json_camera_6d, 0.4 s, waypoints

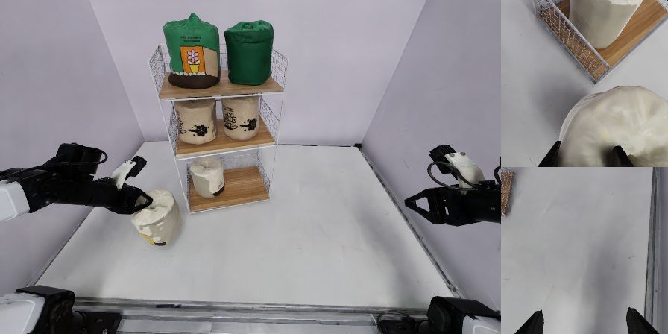R 384 74 442, -15 9 98, 98 -12 16, 66. L -299 94 564, 43 26 86, 86 15 -48, 38. Camera 590, 2 -76 -66
{"right": {"position": [0.384, 0.074, 0.442], "rotation": [-0.131, -0.989, 0.074, 0.979, -0.117, 0.164], "gripper": 0.066}, "left": {"position": [-0.299, 0.094, 0.564], "rotation": [0.255, -0.954, 0.157, 0.864, 0.152, -0.480], "gripper": 0.038}}

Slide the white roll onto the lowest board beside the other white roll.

{"right": {"position": [0.301, 0.089, 0.433], "rotation": [-0.450, -0.893, -0.021, 0.792, -0.410, 0.452], "gripper": 0.066}, "left": {"position": [-0.187, 0.103, 0.537], "rotation": [0.599, -0.799, -0.059, 0.557, 0.469, -0.685], "gripper": 0.035}}
